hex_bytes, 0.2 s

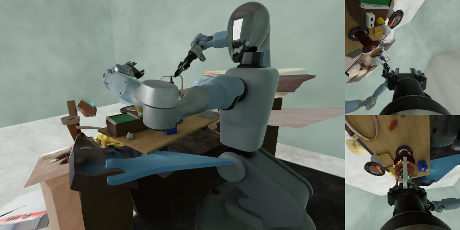R 17 123 1284, -64 71 -30, 43 1 -90, 18. L -178 53 1066, 18 -11 98, -77 -64 7, 51. Camera 1052, 0 29 96, 100 1 0

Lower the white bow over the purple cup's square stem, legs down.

810800816800800800FFF80080080080080080082B
